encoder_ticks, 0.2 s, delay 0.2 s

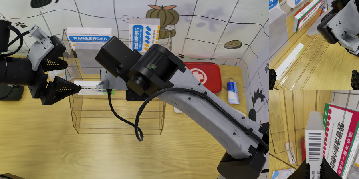R joints 53 103 117 -84 25 -42, 283 -47 281, 50 -2 -86, 86 1 50, 11. L joints -17 76 96 -72 40 23, 247 123 358, 25 -75 -62, -84 -48 24, 93. Camera -47 -26 869, 45 -1 -89, -1 -100 1
2649,3224,3376,1089,2329,1574,11,1854,2916,3139,1225,2505,2306,93

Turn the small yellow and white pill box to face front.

2646,3239,3373,1084,2304,1595,7,1859,2896,3127,1257,2504,2322,94
